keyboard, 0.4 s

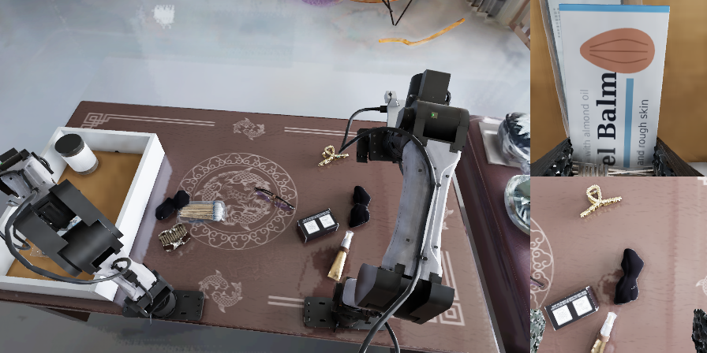R 255 545 427, 4 87 49, 100 0 -7, 94. L -513 743 358, -13 99 1, 17 1 98, 41. Camera 858, -1 83 55, 100 1 0

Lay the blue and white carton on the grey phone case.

L> a18 f33 s16 q3 x6
